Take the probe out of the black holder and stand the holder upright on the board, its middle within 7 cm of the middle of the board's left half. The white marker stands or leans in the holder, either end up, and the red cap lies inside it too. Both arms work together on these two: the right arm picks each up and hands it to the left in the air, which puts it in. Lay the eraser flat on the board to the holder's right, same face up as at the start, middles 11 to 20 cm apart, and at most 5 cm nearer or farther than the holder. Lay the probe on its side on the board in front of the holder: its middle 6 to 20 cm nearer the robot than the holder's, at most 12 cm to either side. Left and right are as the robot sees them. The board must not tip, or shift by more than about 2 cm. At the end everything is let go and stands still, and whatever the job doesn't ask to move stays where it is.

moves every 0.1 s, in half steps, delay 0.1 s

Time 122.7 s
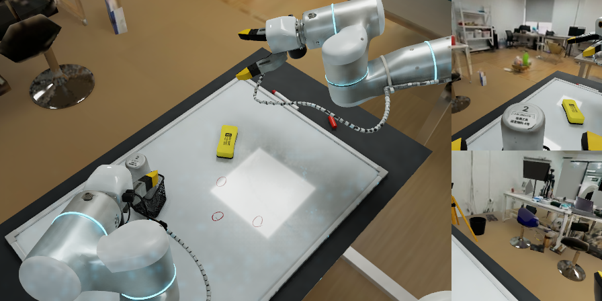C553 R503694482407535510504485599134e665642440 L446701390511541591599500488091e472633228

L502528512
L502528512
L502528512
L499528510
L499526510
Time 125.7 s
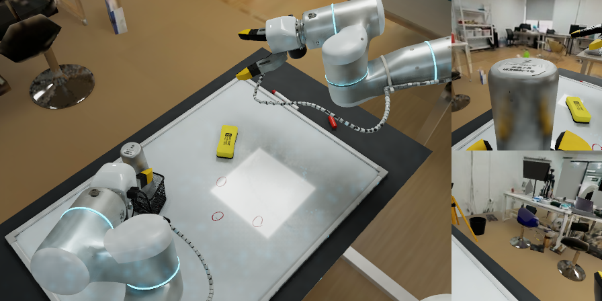C553 R503694482407535510504485599134e665642440 L446705395511542590599500488052e470636233

L502464502
L502462502
L502462502
L500464502
L500464502
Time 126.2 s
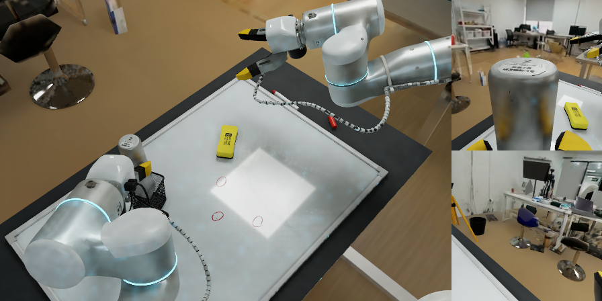C553 R503694482407535510504485599134e665642440 L446699396511542590599500488052e470632233

L502464500
L502462500
L502464502
L500464502
L502464502
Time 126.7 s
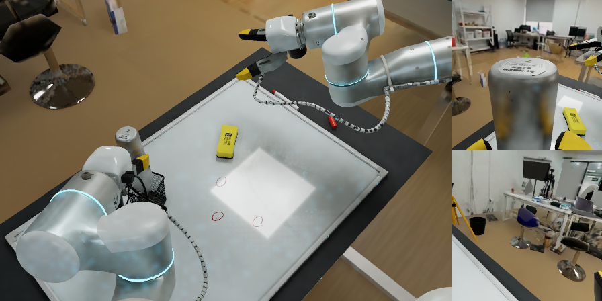C553 R503694482407535510504485599134e665642440 L446692396511542590599500488052e470626232

L502464500
L502464500
L500464500
L500464502
L500466502
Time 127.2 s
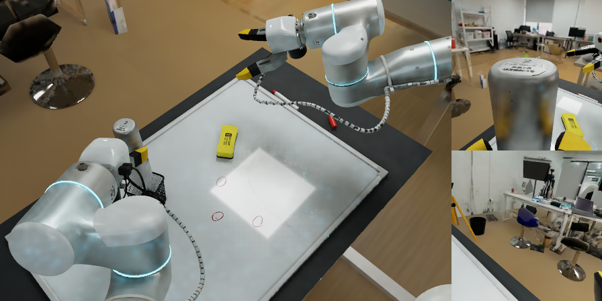C553 R503694482407535510504485599134e665642440 L446685396511542590599500488052e471622232

L502476502
L502488500
L502494500
L502494500
L502494500
L502494500
L500496500
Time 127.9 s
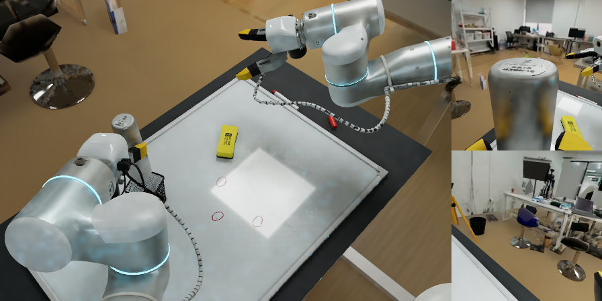C553 R503694482407535510504485599134e665642440 L446682396511541590599500488052e472619231

hold
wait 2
L508498503498504502490e501494504
L530496512493510505490e498470516
L560496522483518510490e497440537
L595508529472528516490e499412561
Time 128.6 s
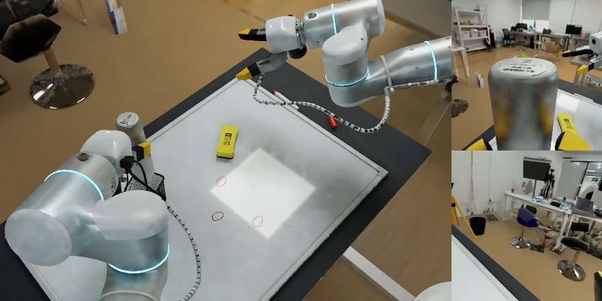C553 R503694482407535510504485599134e665642440 L452681397515547587598502482052e472612236

L620534523461536522490e502394585
L630568504449538525490e509384606
L628604474437536527490e520384624
L612636437430534530490e530390639
L579652400424530535490e537406648
